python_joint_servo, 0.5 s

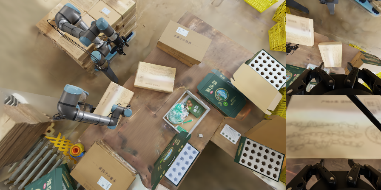R joints 90 -69 108 -114 -88 10, 481 -159 193, -26 4 -97, 16 99 0, 87. L joints 72 -127 112 -103 -82 -17, 372 367 580, 49 -1 -87, -2 100 -2, 87. Camera 689 -138 1547, -5 16 -99, 95 30 0
right.servo_j([1.575, -1.209, 1.891, -1.988, -1.530, 0.167])
right.gripper.move(0.087)
left.servo_j([1.262, -2.218, 1.953, -1.804, -1.433, -0.292])
left.gripper.move(0.087)

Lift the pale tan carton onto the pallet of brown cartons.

right.servo_j([1.567, -1.154, 1.807, -1.959, -1.530, 0.158])
